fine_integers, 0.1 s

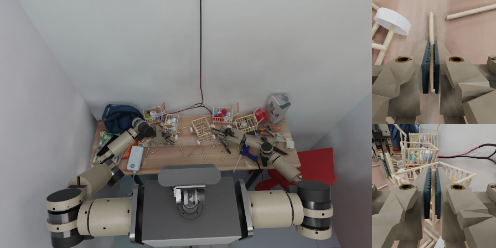R 504 -157 134, 52 82 -24, 85 -52 7, 3. L 490 89 19, 5 -50 -86, -100 -10 0, 3. Camera -147 7 1267, 52 -1 -85, -4 -100 -2
50409,-15720,13359,-18195,-10837,-14784,350,48994,8864,1862,20227,-18363,5501,304

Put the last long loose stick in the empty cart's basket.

50413,-15722,13371,-18194,-10831,-14778,177,48736,9099,1892,20361,-18818,5060,0
